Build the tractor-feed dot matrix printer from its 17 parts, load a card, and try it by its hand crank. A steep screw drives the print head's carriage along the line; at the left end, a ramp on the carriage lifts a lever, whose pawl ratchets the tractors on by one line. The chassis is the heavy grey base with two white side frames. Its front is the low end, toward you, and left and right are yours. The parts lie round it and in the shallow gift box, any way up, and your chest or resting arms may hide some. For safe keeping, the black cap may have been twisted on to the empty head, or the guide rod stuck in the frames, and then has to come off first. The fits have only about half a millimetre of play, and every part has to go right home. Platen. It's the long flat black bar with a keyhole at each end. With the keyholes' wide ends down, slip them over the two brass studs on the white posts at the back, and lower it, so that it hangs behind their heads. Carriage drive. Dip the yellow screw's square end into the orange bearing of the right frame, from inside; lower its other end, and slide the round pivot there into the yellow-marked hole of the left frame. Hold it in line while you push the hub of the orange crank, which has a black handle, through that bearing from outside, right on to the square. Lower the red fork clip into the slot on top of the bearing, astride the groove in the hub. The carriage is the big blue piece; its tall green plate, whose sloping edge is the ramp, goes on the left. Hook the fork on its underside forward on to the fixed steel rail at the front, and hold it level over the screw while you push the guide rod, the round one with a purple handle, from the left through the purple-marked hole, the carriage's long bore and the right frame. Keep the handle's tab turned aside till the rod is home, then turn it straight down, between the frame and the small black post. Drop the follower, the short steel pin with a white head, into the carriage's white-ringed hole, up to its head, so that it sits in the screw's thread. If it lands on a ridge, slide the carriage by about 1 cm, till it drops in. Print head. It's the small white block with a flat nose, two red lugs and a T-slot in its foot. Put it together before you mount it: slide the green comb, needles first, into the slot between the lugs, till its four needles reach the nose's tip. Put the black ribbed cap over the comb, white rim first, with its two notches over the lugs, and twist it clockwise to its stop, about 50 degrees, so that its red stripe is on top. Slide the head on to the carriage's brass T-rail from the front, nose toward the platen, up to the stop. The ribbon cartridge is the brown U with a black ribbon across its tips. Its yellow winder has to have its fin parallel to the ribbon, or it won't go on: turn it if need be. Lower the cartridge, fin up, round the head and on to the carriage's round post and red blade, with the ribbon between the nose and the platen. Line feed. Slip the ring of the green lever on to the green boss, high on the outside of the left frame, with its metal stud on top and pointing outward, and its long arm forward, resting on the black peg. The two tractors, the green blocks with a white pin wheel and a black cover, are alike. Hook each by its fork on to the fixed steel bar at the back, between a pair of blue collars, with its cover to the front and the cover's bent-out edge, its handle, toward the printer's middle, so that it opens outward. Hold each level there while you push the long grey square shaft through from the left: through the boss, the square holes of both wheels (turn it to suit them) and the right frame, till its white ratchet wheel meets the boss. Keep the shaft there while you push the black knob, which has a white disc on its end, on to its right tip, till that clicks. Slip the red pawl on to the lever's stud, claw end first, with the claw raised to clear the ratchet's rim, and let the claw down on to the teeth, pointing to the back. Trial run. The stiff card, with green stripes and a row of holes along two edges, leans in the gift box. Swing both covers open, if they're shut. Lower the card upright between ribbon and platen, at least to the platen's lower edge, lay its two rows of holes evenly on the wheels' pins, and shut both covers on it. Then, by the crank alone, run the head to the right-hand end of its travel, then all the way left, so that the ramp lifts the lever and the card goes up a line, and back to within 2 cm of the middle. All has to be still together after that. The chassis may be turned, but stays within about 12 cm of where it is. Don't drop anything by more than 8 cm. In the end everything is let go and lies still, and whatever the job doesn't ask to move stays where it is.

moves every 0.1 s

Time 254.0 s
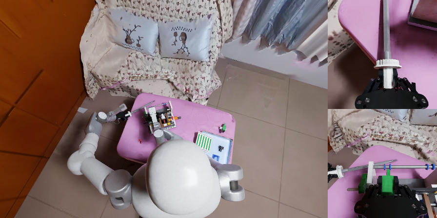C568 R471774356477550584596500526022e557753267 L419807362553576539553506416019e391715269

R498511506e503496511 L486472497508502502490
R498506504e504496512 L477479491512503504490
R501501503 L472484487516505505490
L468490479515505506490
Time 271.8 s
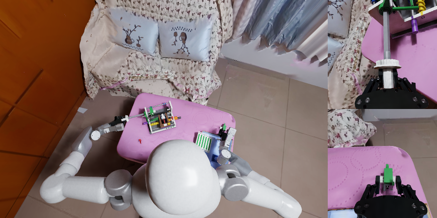C568 R605792327533550580592501462031e626714223 L421782346558556559522558422019e377699243

R503500499
hold
hold
hold
R502505503
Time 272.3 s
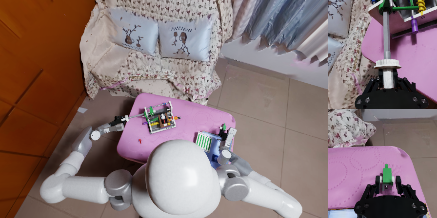C568 R606793327533550580593501462031e626714223 L421782346558556559522558422019e377699243

R503510507501501499500
R504515511
R504516513
R504512511
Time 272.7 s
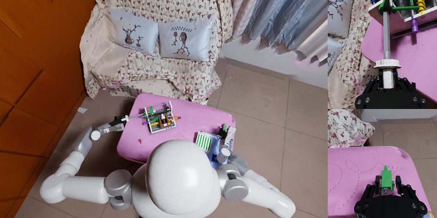C568 R608798331534549580592500461031e623720224 L421782346558556559522558422019e377699243

R502510508
R501509507
R501508506
R501506506
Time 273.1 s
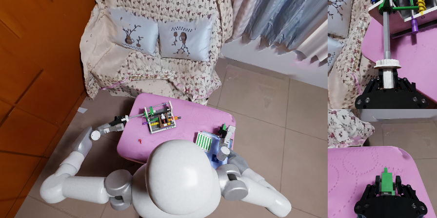C568 R609801333534549580592500461031e622723225 L421782346558556559522558422019e377699243

R500505504
R500505504
R500506504
R501506504
